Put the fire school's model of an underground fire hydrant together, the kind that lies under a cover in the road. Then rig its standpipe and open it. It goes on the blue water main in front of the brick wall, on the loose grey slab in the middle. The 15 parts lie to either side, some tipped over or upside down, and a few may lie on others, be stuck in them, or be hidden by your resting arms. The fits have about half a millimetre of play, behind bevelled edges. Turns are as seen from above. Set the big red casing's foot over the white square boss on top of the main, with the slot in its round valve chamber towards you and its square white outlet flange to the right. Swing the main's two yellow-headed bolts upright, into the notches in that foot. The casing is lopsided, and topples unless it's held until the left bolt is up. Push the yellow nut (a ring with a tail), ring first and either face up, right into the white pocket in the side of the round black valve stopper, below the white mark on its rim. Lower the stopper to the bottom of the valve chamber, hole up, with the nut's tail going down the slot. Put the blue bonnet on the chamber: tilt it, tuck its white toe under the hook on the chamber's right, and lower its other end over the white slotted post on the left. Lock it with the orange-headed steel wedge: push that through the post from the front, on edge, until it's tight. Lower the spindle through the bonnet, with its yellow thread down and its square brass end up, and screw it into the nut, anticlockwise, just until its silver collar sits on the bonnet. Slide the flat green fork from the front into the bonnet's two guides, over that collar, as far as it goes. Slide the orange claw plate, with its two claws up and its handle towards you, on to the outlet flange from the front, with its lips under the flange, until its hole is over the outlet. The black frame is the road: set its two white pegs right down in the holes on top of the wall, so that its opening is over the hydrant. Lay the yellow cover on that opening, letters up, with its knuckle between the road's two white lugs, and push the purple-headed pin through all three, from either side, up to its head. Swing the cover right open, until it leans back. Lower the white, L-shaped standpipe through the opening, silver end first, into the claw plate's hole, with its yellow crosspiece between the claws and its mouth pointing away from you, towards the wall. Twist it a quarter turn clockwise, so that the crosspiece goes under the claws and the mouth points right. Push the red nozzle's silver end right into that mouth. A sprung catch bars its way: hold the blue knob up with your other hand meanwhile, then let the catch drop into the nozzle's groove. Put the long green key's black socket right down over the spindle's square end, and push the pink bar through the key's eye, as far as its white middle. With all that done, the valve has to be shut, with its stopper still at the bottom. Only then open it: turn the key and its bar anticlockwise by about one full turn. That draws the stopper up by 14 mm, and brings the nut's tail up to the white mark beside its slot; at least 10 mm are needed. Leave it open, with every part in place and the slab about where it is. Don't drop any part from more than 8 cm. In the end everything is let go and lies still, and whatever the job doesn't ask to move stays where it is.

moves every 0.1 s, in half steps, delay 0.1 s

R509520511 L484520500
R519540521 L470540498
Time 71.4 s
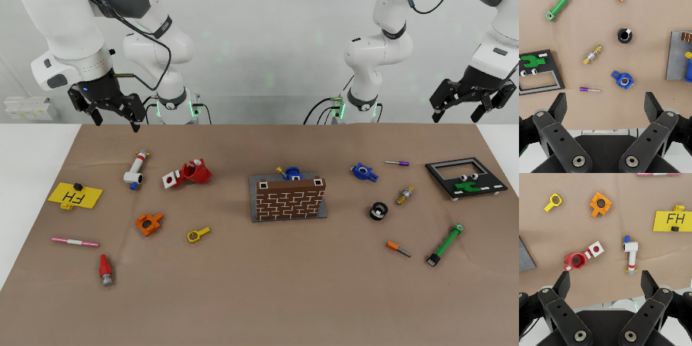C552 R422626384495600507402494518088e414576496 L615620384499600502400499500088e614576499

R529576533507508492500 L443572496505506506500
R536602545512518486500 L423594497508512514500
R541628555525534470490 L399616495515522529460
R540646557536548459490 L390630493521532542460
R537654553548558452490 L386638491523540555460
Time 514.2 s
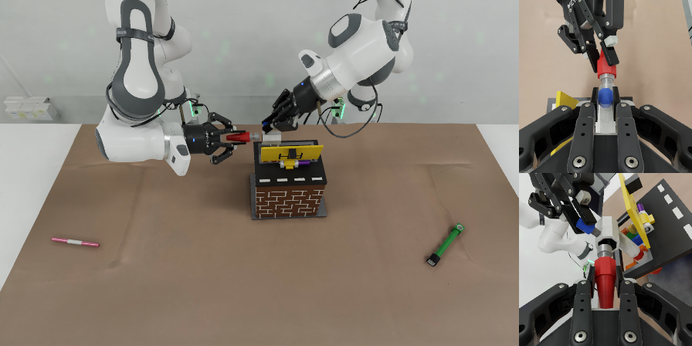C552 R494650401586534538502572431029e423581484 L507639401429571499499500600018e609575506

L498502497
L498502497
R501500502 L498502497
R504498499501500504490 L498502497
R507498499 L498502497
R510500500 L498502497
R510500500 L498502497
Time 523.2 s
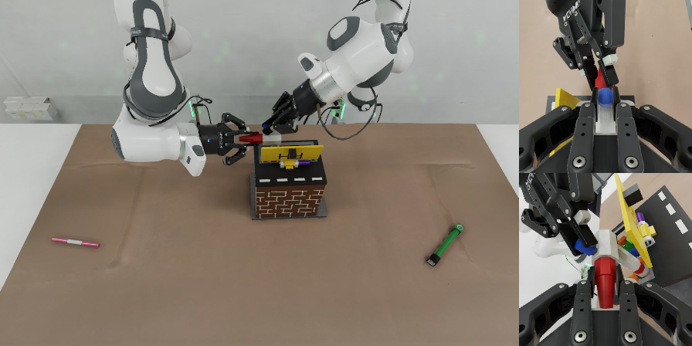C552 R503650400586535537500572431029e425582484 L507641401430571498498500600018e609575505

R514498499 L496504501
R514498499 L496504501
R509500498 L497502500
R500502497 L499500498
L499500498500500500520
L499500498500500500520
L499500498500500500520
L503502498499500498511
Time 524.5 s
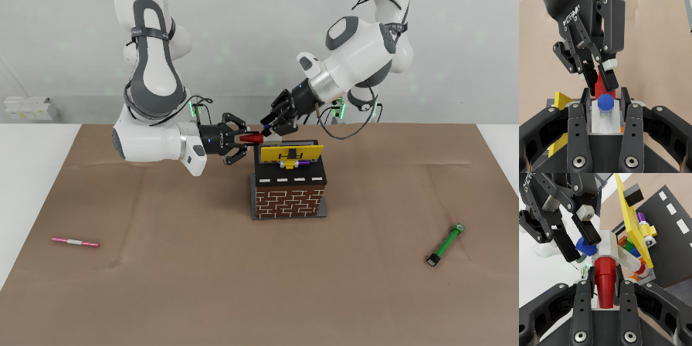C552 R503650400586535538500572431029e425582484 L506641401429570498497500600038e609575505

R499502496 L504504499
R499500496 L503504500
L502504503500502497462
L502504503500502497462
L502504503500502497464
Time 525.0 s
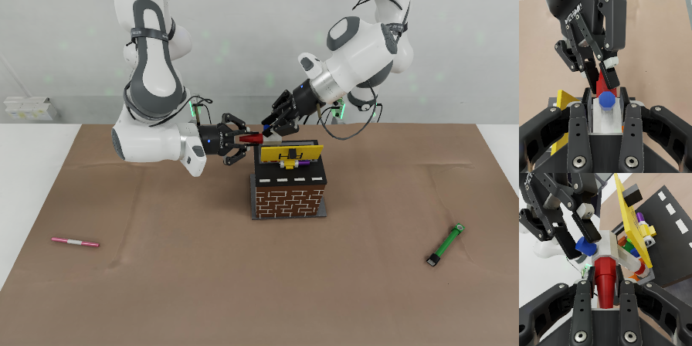C552 R503650400586535537500573431029e425582484 L507641400429570498497500600028e609575505

L501504502502500499480
L503502500502500499482
L501502502502500499482
L501502502502500499482
hold
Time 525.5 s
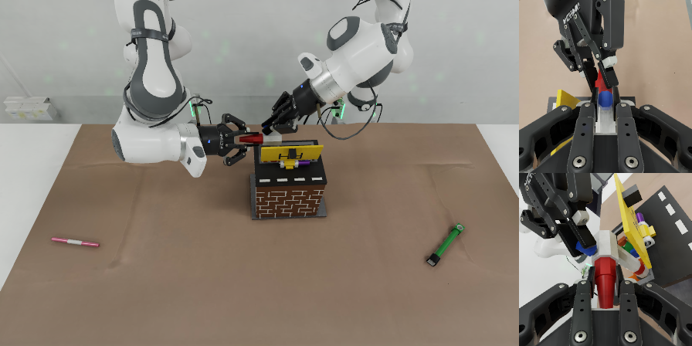C552 R503650400586535538501573431029e426582483 L507641400429571498498501600018e609575505

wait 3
R500500500498502501526
R500502500498502501526
R500502500498502501526
R498502501498502501518
R497508502500502500506
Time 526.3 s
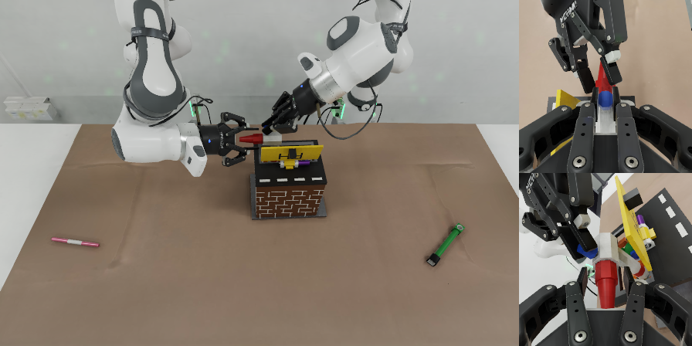C552 R503649399586535538501572431051e426582483 L507641400429571498498501600018e609575505

R495508504
R495508504
R497508505
R497508505
R499506506
R499502506
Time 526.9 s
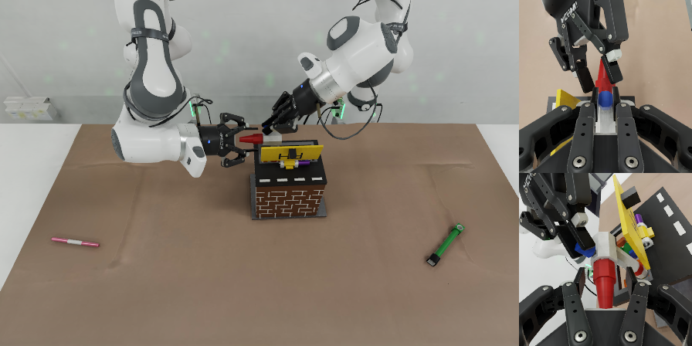C552 R503650399586536537500573431054e426582483 L507641400429571498498500600018e609575505

R500498503
R478486492 L518484501500500500520
R455478482 L537466501500500500520
R417468466 L572440501500500500520
R387462454 L600412497497500502511
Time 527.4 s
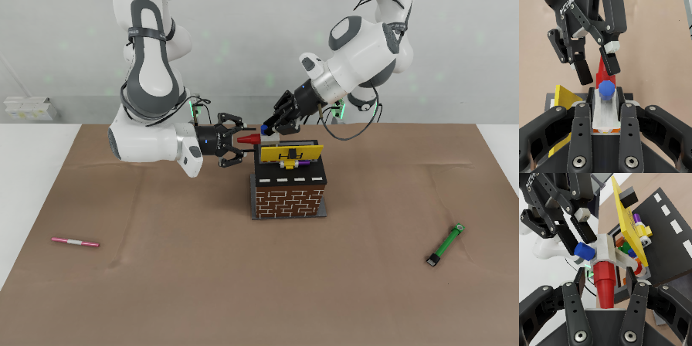C552 R500649398587535536499573431054e424582483 L509641401430572500498498600033e610574506

R356480441515504519500 L635420493508484504500
R337506433529510540500 L659440489518466504500
R336540431548522561500 L671478487534448504500
R344564432560530572500 L673510490542436505500
R359578435565538579491 L667530492549426507500
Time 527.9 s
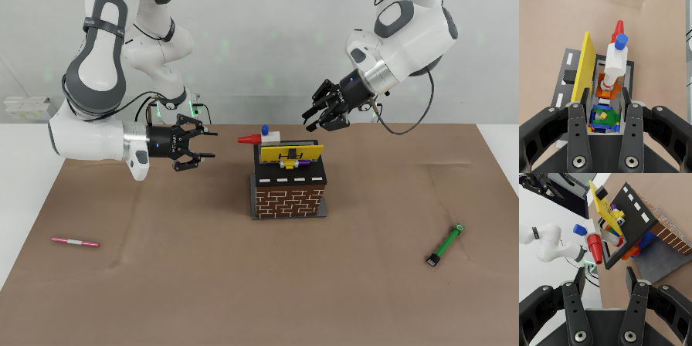C552 R473646389585543530479580444054e419582481 L537633397431572498479483596038e618574512

R369582441566544580491 L660538493552420507500
R377582444563550580491 L650538493554416511517
R378580443560556580500 L643536494554416511517
R380578445555562579500 L636534492556414512515
R381576446551566577500 L631534488554414513500
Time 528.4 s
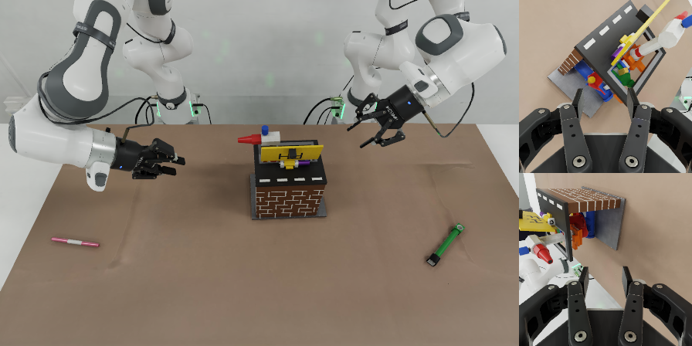C552 R450658380570566526433574494045e419585476 L568644393432573490437449558054e623574518

R385576448547572575500 L625534488555414515500
R387574451544574575500 L624534486554414516500
R386572453540578573500 L622534483553412519500
R386572453536582571500 L622536477552412520500
R382574451531586568500 L620540471551412523500
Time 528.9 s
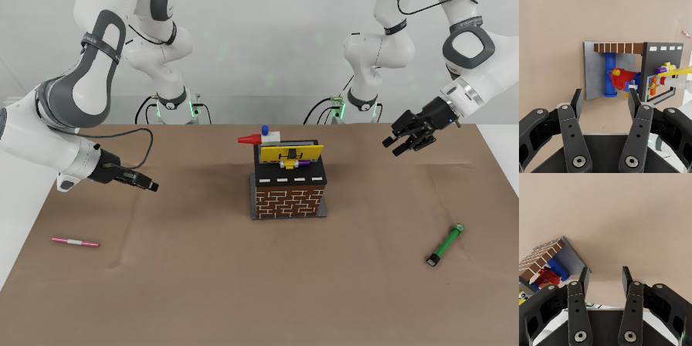C552 R429670372549585517421536551045e421587474 L594653392434573482428432490055e624574519

R379576453527588566500 L621544463551412523500
R373580455521590562500 L620548456551410526500
R370582458517592560500 L621550450551410529500
R360584455513594558500 L625552445549408530500
R353586453508594558500 L629554441549408533500
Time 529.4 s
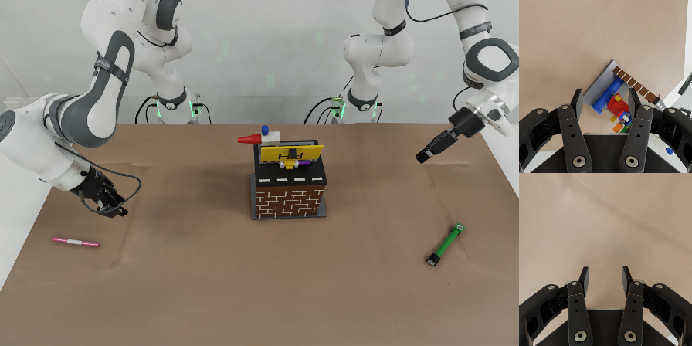C552 R408682363525597507461504592045e425590470 L617664391437573474461441429055e624574515

R358584452504582550500 L638554436547408534500
R363580453502572544500 L645558431547410534500
R382568458502548534500 L652564428547412534500
R399558460501530524500 L657570427547414537500
R421542461502514516500 L657580421541422536500
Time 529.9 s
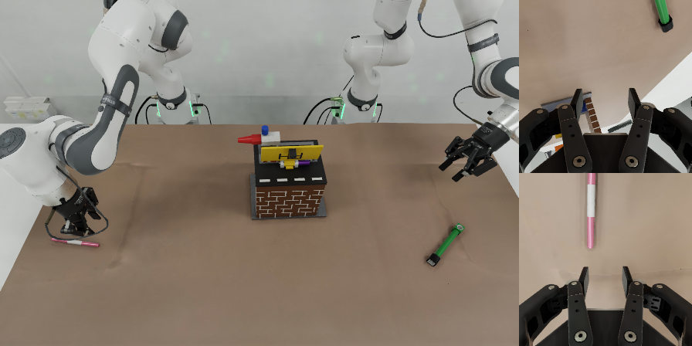C552 R384697357503600500510499600045e429597463 L643677387440572464522472407055e625576500

R436530458503506510500 L659590417537428534500
R461520460501502507500 L630600410525444526500
R481514464 L601604405518458519500
R494510469 L549592407506476511500
R500508472 L512576412499488506500
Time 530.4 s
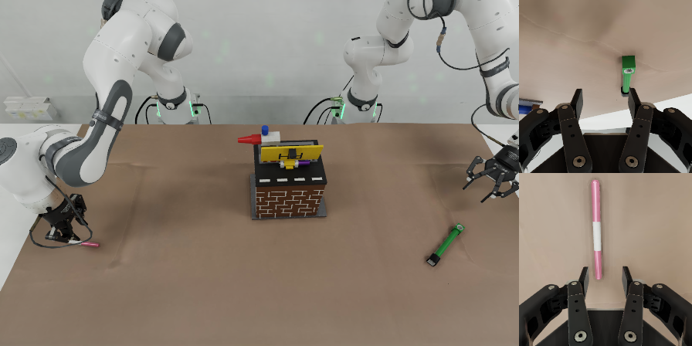C552 R375701355499600500516500599045e427602458 L666695379443571459559501419055e630585478

R499508473 L489554422494494502500
R497508474 L483536430491494502500
R497508477 L497516444490494500500
R498504481 L507502454489492499500
R500500487 L515496460489492499500
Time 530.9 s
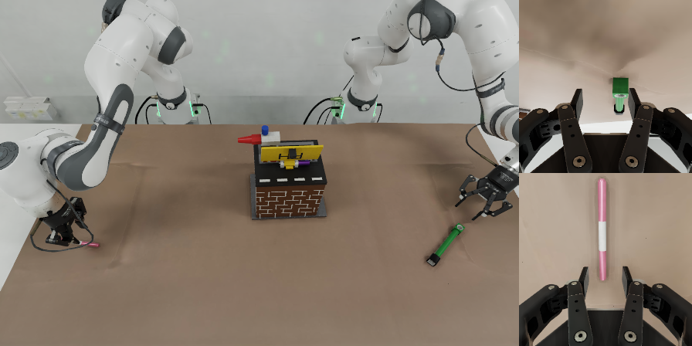C552 R375702353498600500515500599045e427604457 L663706372441571461560506420055e630592468

R502494496 L516494462489492499500
R503492500 L514494463489492499500
R502492503 L514494463489492499500
R501494504 L512498470490494497500
R502496506 L509502480493498498500
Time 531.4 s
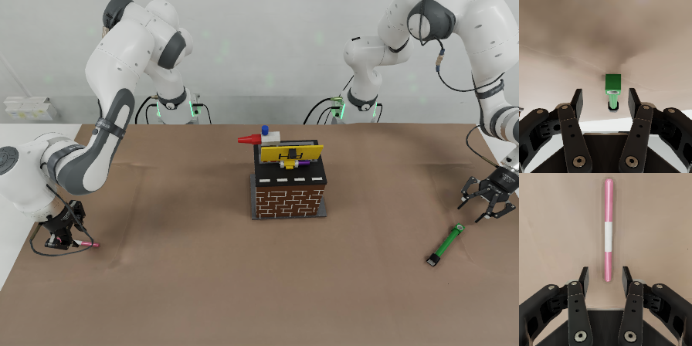C552 R374702351497600501514500599045e427606455 L664705369443570458562504422055e630593467

R502496506 L507504489
R504496505 L505502496
R504496505
R504496505
R504496505
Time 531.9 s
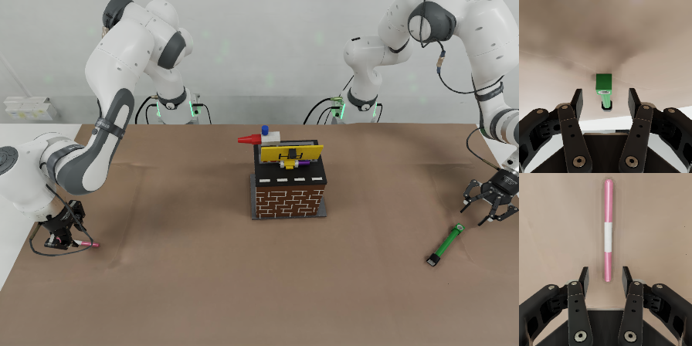C552 R374702351497600501514500599045e427606455 L665705367443570456563502422055e631594466

R504498505
R502498506
R502500506
R501502504
R501504504
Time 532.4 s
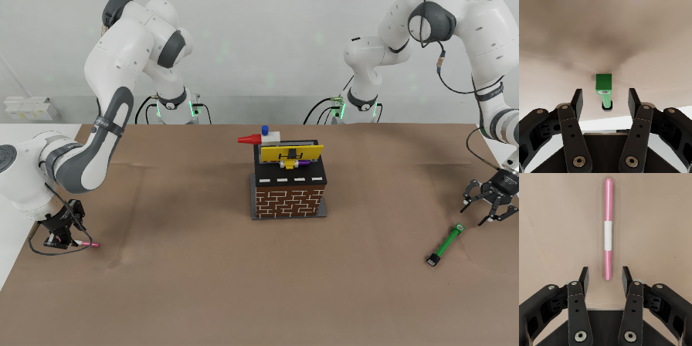C552 R375701351498600501515500599045e427605456 L665705367443570456563501422055e631594466

R501502504
hold
hold
hold
hold
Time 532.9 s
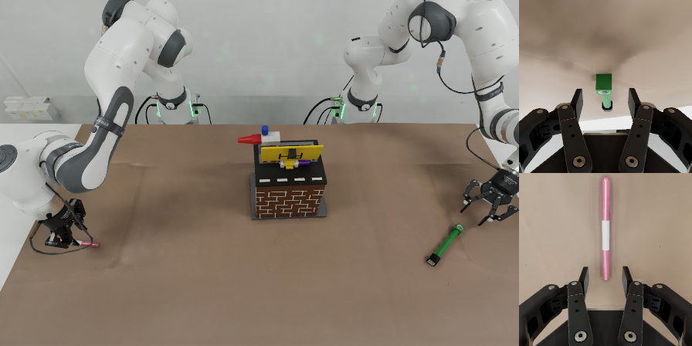C552 R375702352498600501515499599045e427605456 L665705367443570456563501422055e631594466

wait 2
R496502498
R497514500 L491506495
R496528501 L484512490500500503500
R498540501 L479520483
R498548501 L477528480
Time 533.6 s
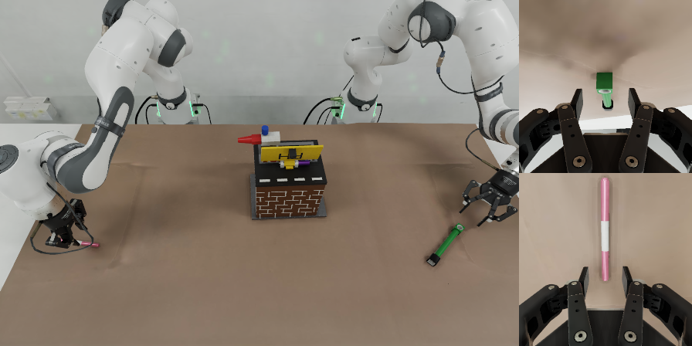C552 R375703352498600501515500599045e427605456 L663705366443569455562501422055e631594466

R498544497 L482532484
R495540494 L488534484
R493536491 L493534485
R491534489 L496532485
R493536488 L498532484
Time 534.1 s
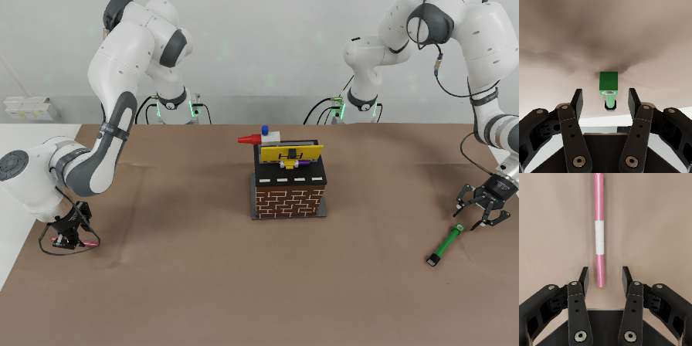C552 R376708354498600501515499599045e428605456 L659708364441567455562503422055e630595465

R492536486 L496532482
R492530486 L500528484
R492524486 L502524486
R492520486 L506520488
R492516486 L507518489
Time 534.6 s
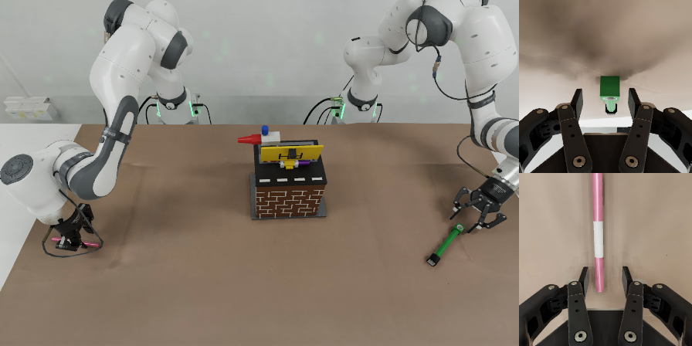C552 R376711354497600501515499599045e428606455 L657710363441567456562503422055e630596464

R492516486 L508518491
R490514487 L508518491
R493510488500498500460 L505516491500502497460
R496504488500498500460 L505512493500502497460
R500498490500498500460 L503508495499502498460
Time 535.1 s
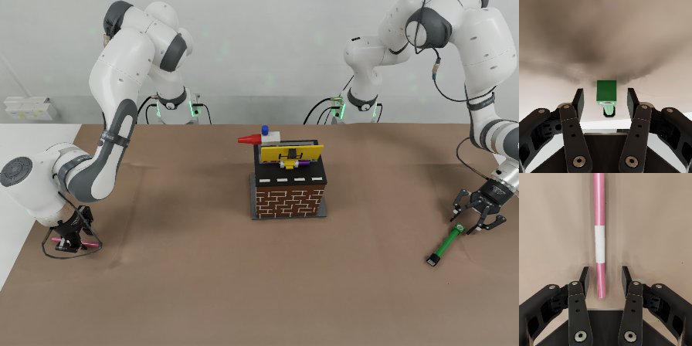C552 R374714353498600501515500599036e428608454 L658711362442568456562502422045e630596463

R502496493502500499472 L503502498500500500463
R503496498502500499488 L501498502500500500477
R502496503502500499490 L501498504500500500477
R501496504502500499490 L501498504500500500477
R501498504502500499490 L501498504
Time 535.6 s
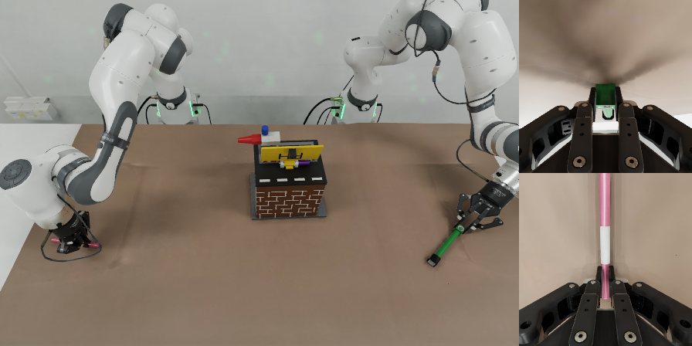C552 R374713352498600501514500599011e427609453 L658712362442569456562501421023e630597462

R501498504 L500498503
L498498504
L498498504
L497498502
L497498502
L497498502
L497498502
L497498502
L498498504
L498498504
L498498504
L498498504
L498498504
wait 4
R501472502 L498472501
R501446502 L498446501
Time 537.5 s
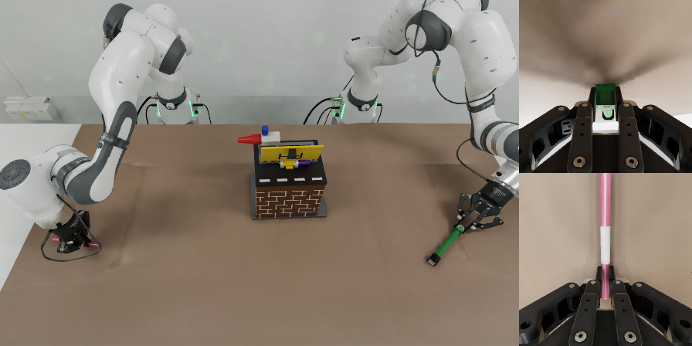C552 R374713352498600501514499599011e427608453 L658712362442568456562501421023e630597462

R504404505500498503490 L490404503
R506372511500494503490 L481372508499504498490
R521362524492462509490 L449350523490524487490
R534364537486432514490 L419342536481544476490
R547390552484410518490 L393352549470564468490
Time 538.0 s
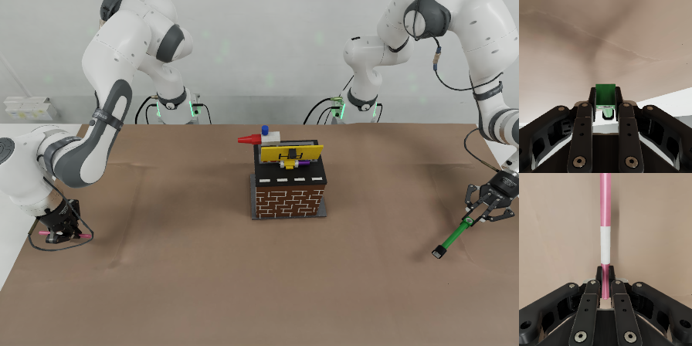C552 R375695351496600498503502600011e426601460 L655695361441568456556495417023e627591469

R555416563481402521490 L380366554460576463490
R557438569483398524490 L382386557455584462490
R559450571484396525490 L388400555453588463490
R559456568487394528490 L397410551450590466490
R559458565487394528490 L404416546448590467490
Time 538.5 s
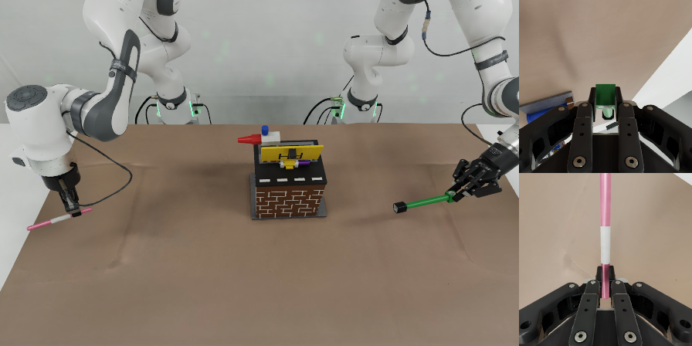C552 R382676358484597482442505581011e423583481 L633672368436570468505463407023e623580487

R562460563488394530490 L411422542447590468490
R566462560489394531490 L413424541447590468490
R567462559492394535490 L416426539446590471490
R570460557493396536490 L417424537446590474490
R573456554494398541490 L422424534444592478490
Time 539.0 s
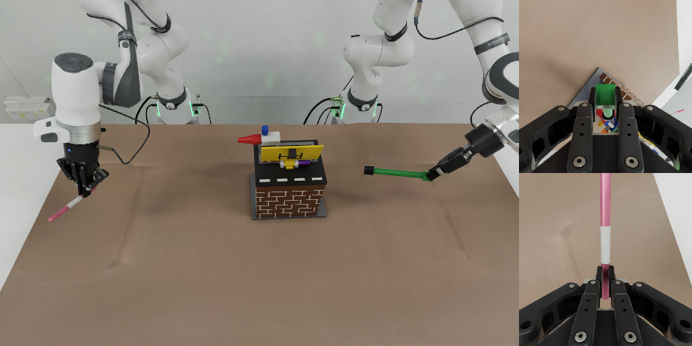C552 R389667367475591466405485528011e404575502 L614659376432571481450437441023e621577496

R569454555494400548490 L425424531443592479490
R565454556497402554490 L427426527442592482490
R563454560499404557490 L427426524444590483490
R562452566503408562490 L426428523443590486490
R563448570504412566490 L426428523442590488490
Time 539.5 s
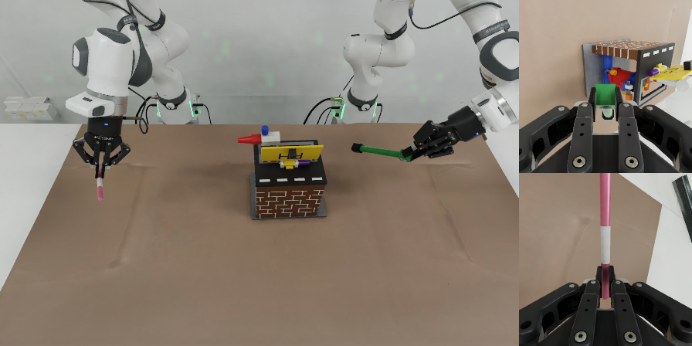C552 R400657374472581449418452470011e390575518 L596646382430571496429430506023e620575501

R563446573504422563490 L425428524441590490490
R561446574504430560490 L423428522441590493490
R555450569503448546490 L422426524439590497490
R549454566500464533490 L421428522440590499490
R539462556499478518490 L416426523440590502490
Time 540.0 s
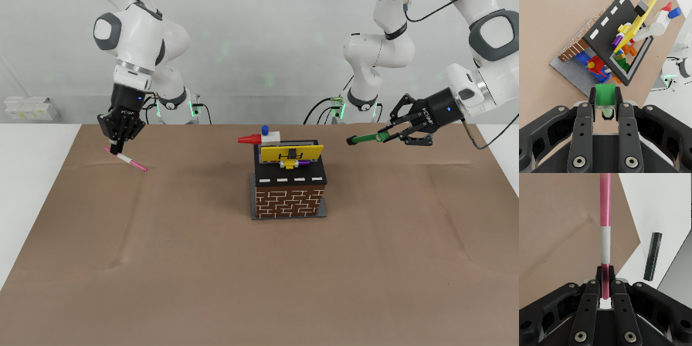C552 R412646385469572438461431439011e383579530 L578633389429570510454444569023e618575501

R532468546497488510490 L411426522440590504490
R519484534498492504490 L402426521441588509490
R513498523 L392426519440588512490
R508508517 L377428518443584515490
R507512515 L363430517446582519490
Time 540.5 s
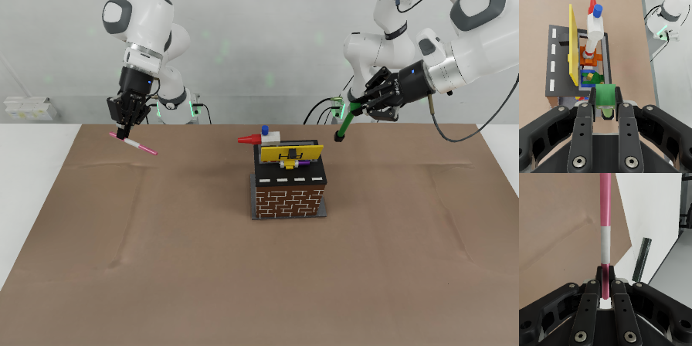C552 R416639390468570436469428438011e379581535 L558619398433570524509476597023e615575500

R506512513 L366460511460564517490
R506510513 L375490507470546514490
R507508512 L417530495482526506490
R505504509 L452554482490510503490
R502500506 L480560475494500502490
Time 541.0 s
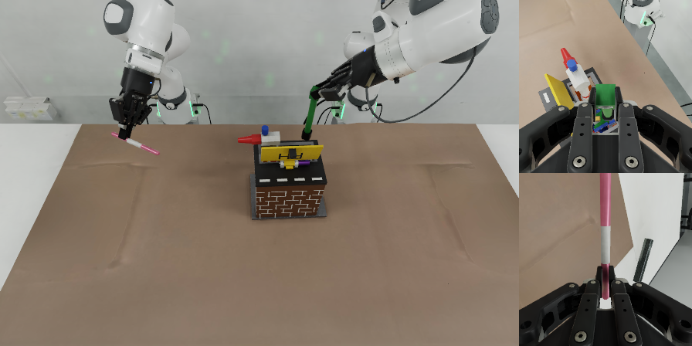C552 R417641391469570436470429437011e379581536 L536616405437570533546499589023e610576497

L494558477
L497538480
L495516484
L495502484
L494496482
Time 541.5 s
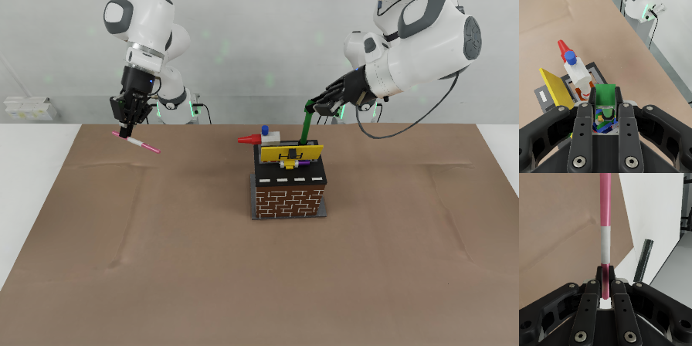C552 R417641392469570436470429437011e378582537 L535625404437570534547500588023e610577496

L494496482
R502502496 L494496482
R502502496 L494496487
R502502496 L495496491
R502502496 L498496494
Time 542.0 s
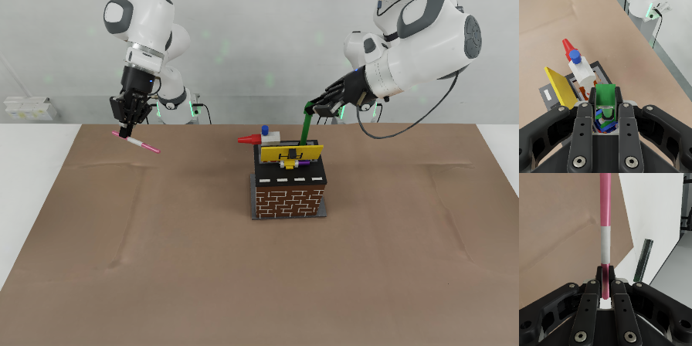C552 R417641392469570435470429437011e378582537 L535625402436570531546502589023e610577496

R502502496 L500496497
L500496497
L502496499
hold
hold
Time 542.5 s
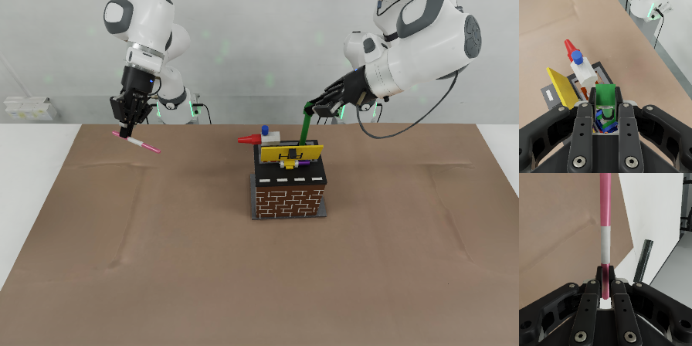C552 R417641392470570435470429437011e378582537 L534624402436570531545502589023e610577496

hold
hold
hold
hold
hold
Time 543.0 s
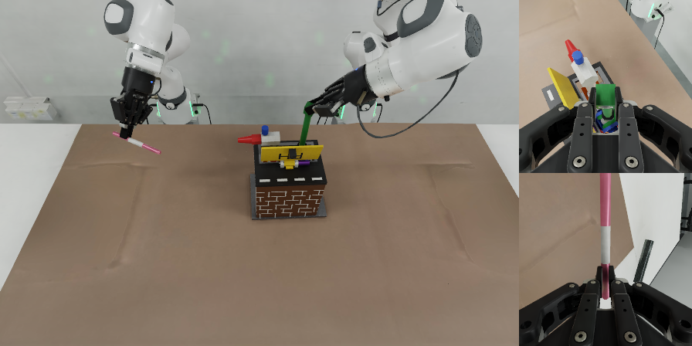C552 R417641392469570436470429437011e379581537 L534624402436570531545502589023e610577496

hold
R499496498
R499496498 L500502500
R499496498 L498504501499500498490
R499496498 L498506501
R499496498 L496508501496500498490
R500496497 L497512500
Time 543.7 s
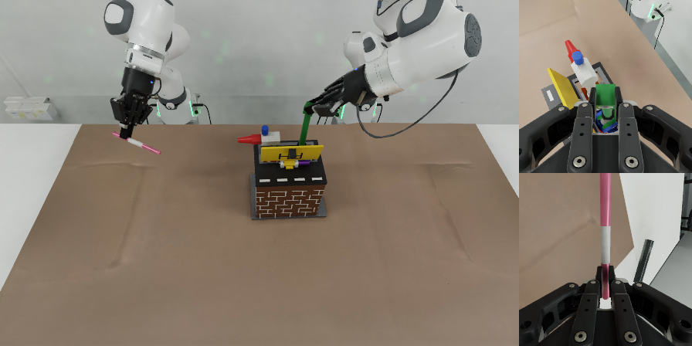C552 R417641392469570436470429437011e379581537 L534624402436570531545502589023e610577496

L499516498
L502520499
L503522500
L503526500
L503526500
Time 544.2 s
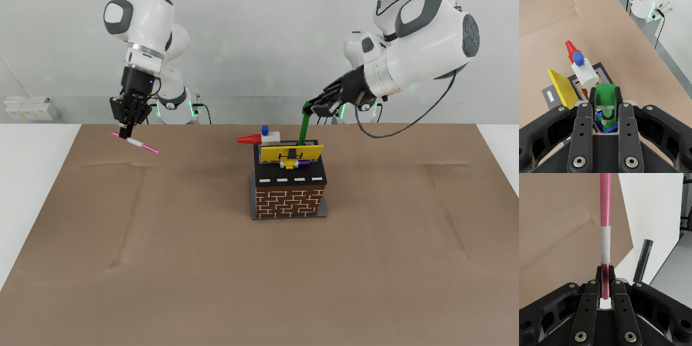C552 R417641392469570435470428437011e379581537 L533624402436570531545502589023e609577496

L503526500
L503526500
L503526500
L503526500
L503526500
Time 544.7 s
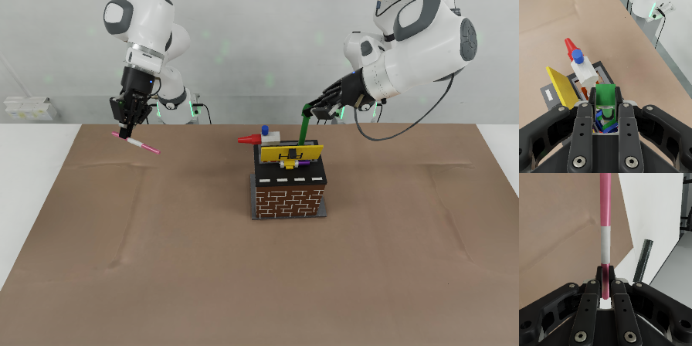C552 R417641392469570435470428437011e379581537 L533626402436570531544502590023e609577496

L503526500
L503524500
L503522500
L504518502
L504518502
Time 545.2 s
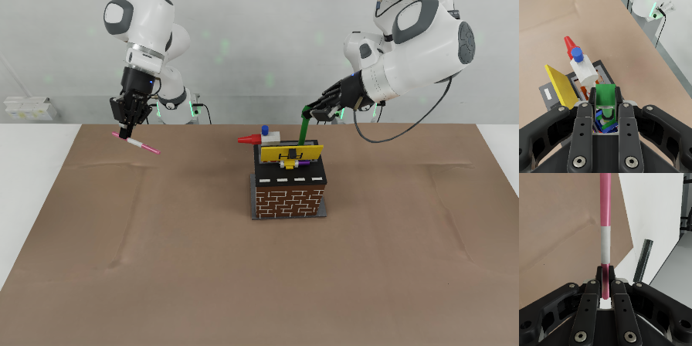C552 R417641392469570435470428437011e379581536 L533628402436570530544501590023e609577496

L504516502
L504514502
L504514502
L504514502
L504514502
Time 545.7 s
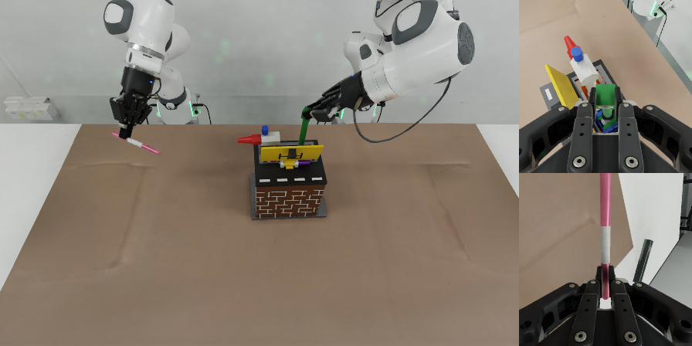C552 R417641392469570435470428437011e379581536 L533628402436570530545503589023e609576497

L503514500
L503514500
L503506500
L503500500496500495490
L503496500496500495490
L503492500495500494490
L505492503497500492490
L508492504497500492490
L508494504497500492490
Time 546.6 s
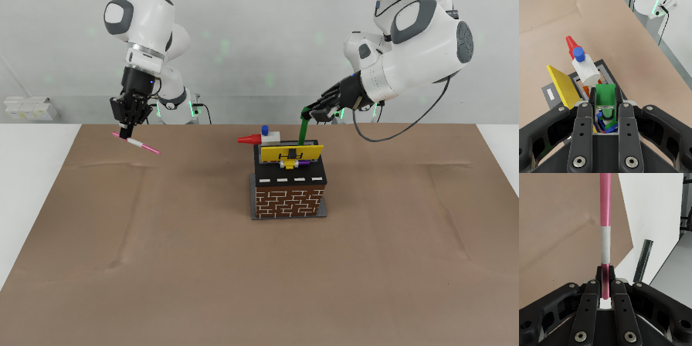C552 R417641392469570435470428437011e379581536 L533628401436571529544504590023e609576497

L508496504498500494490
L507498505498500494490
L507500505498500494490
L507502505498500494490
L507504505
L507508505
L507510505
L507512505499500496490
L505514506
L505514506
L505514506
L504514505
L504514505
L504512505
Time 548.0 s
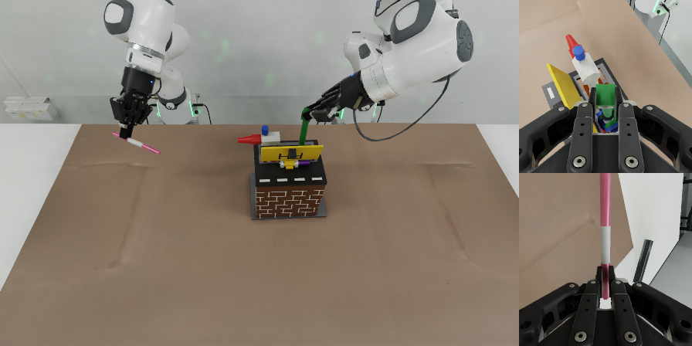C552 R417641392469570435470428437011e379581536 L533628401436571528544504590023e610576497

L504512505
L504512505
L504512505
L505510506
L506508508
L507508509502502496490
L507504509
L506498508
L507494505
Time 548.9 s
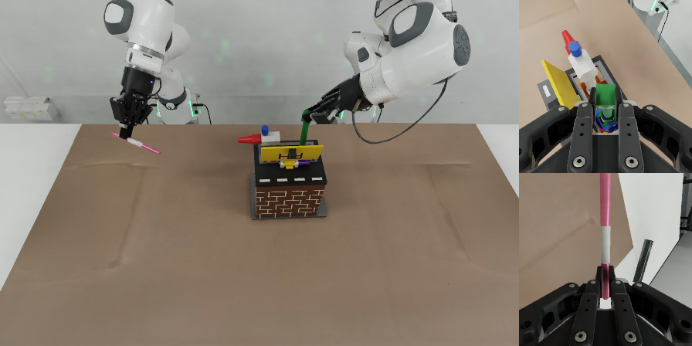C552 R417641392469570435470428437011e379581536 L534631402437572529544503590023e610576497

L504496505
L502496503
L501500502500500500490
L500502500
L500502500
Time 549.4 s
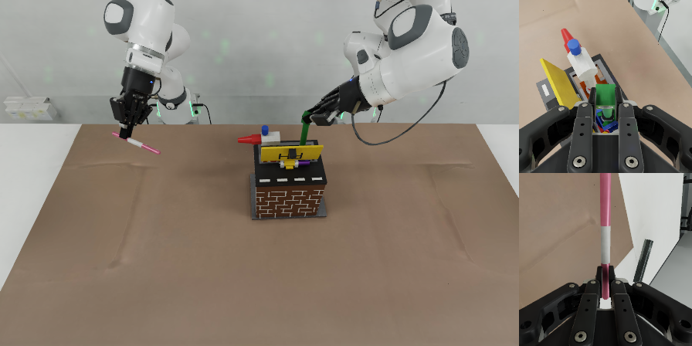C552 R417641392469570435470429437011e379581536 L534632402437572529544503590023e610576497

L500500500
L499500498
L499504498
L499504498
L499504498
L499504498
L499504498
L499504498
L499504498
L499504498
L499504498
R524498514 L499504498
R548496526 L499504498
R587490546 L499504498
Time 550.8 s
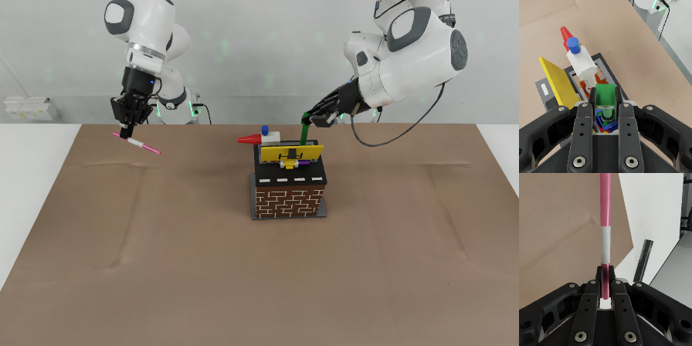C552 R418641392469570435470428437011e379581536 L534633402437572529544503590023e610576498

R615488565 L499504498
R641490582 L499504498
R652492592 L499504498
R659492594 L499504498
R660492590504504499490 L499504498
